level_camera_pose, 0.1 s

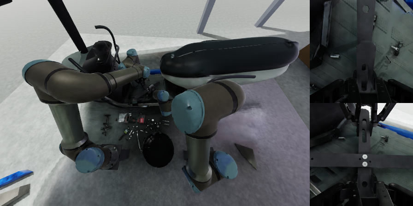R -54 731 488, -35 74 58, 80 -9 60, 31. L -134 700 593, 14 99 -10, 80 -6 60, 32. Camera 1120, -1 89 46, 100 1 0
R486683372465574558580491560031 L466675398514599490580494560032

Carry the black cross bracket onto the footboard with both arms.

R487683372465573558580491560000 L466675398514599491580494560000
